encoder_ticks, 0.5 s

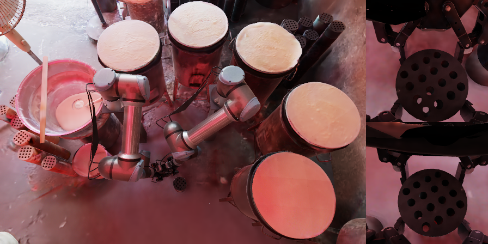R joints -157 36 70 -221 -91 -177, -292 50 107, -15 40 -90, 94 35 0, 82. L joints -99 27 83 -187 -68 59, -316 115 107, 15 -40 -91, -94 -35 0, 85. Camera -571 -51 1834, 37 -1 -93, -3 -100 0
267,2457,2844,-467,1012,36,82,927,2354,2995,-84,1269,2718,85

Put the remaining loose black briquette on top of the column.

278,2397,2936,-497,1000,50,60,933,2300,3074,-111,1272,2729,60
